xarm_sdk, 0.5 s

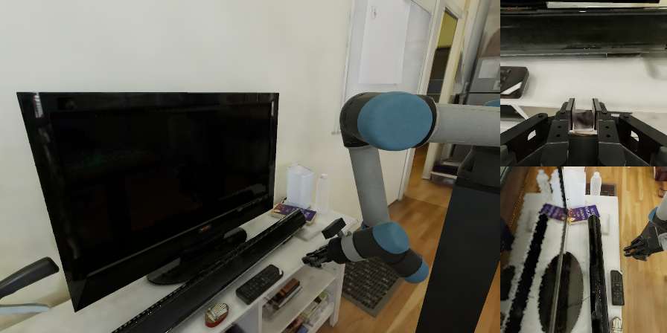R 351 380 345, 77 4 -63, 5 -100 0, 21. Camera -6 985 868, 70 -66 -29, -69 -73 0
arm.set_servo_cartesian([350.9, 380.2, 345.1, 179.8, -50.8, 3.1])
arm.set_gripper_position(209)

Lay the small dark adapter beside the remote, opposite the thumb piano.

arm.set_servo_cartesian([400.8, 398.7, 377.2, 179.7, -50.7, 3.3])
arm.set_gripper_position(1)
